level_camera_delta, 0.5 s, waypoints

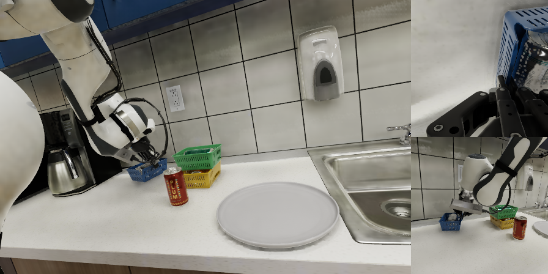R -263 232 882, 14 86 48, -77 -21 60, 7. Camera 287, -3 17 98, 98 20 0

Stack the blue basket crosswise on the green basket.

R589358441500485500493
